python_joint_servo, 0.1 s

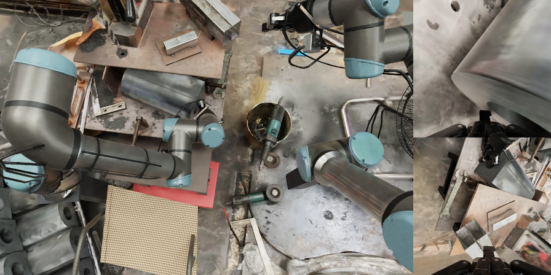R joints 98 -122 121 -123 -62 12, 338 -233 412, 43 54 -72, -22 84 50, 0. L joints -4 -57 105 -128 -51 -19, 262 -33 29, 65 8 -76, 74 17 65, 0. Camera -186 -29 1035, 31 -1 -95, -7 -100 -1
right.servo_j([1.716, -2.133, 2.105, -2.149, -1.075, 0.211])
right.gripper.move(0.000)
left.servo_j([-0.072, -1.003, 1.828, -2.225, -0.884, -0.334])
left.gripper.move(0.000)

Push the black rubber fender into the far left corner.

left.servo_j([-0.072, -1.002, 1.827, -2.224, -0.884, -0.335])
